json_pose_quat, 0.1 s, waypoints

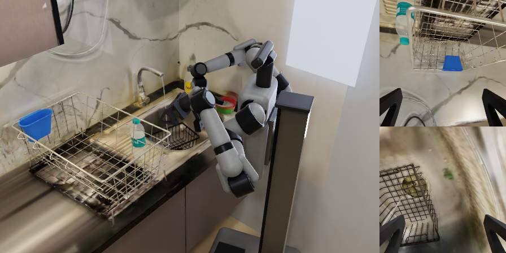R 303 -172 53, 0 1 -100, -71 71 0, 89. L 274 252 343, 78 2 -63, -1 100 1, 88. Camera -302 1412 1174, 32 -76 -56, -92 -39 0
{"right": {"position": [0.303, -0.172, 0.053], "rotation": [0.003, -0.382, 0.924, 0.003], "gripper": 0.089}, "left": {"position": [0.274, 0.252, 0.343], "rotation": [0.431, -0.004, 0.902, 0.008], "gripper": 0.088}}

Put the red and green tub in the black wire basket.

{"right": {"position": [0.318, -0.184, 0.063], "rotation": [-0.023, -0.345, 0.938, -0.035]}}
